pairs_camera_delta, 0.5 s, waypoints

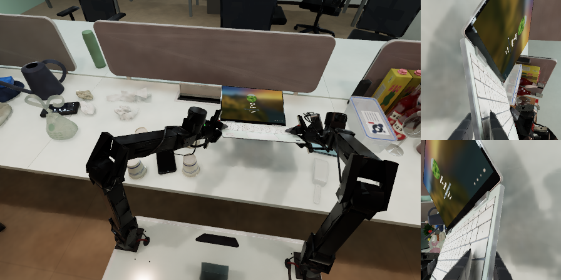R 319 -28 892, -56 -14 82, 43 80 42, 21. L 59 -48 880, 71 -14 69, 33 -80 -50, 15. Camera 810, 0 -65 -76

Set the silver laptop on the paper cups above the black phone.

R: position x=-74 y=-36 z=-30 rotation rx=+10.1 ry=-9.0 rz=+5.3 grip=-21 | L: position x=-73 y=-22 z=-11 rotation rx=+8.8 ry=+1.0 rz=-4.1 grip=-15
